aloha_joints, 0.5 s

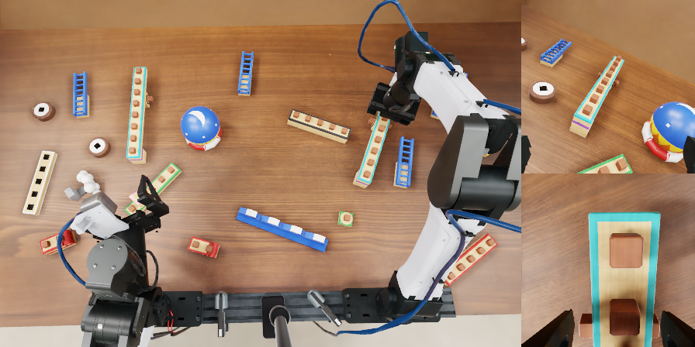R joints -4 125 94 -50 3 18, 449 -293 42, 15 -7 -99, -38 -92 1, 55. L joints -6 2 6 -18 -20 -23, 226 285 168, 94 24 -23, 31 -90 32, 92. Camera 61 29 780, 30 -1 -95, -2 -100 0
[-0.101, 0.027, 0.097, -0.320, -0.345, -0.401, 1.00, -0.072, 2.184, 1.645, -0.874, 0.047, 0.315, 0.60]

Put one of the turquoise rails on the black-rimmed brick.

[-0.101, 0.027, 0.097, -0.320, -0.345, -0.401, 1.00, -0.076, 2.184, 1.643, -0.867, 0.049, 0.314, 0.00]
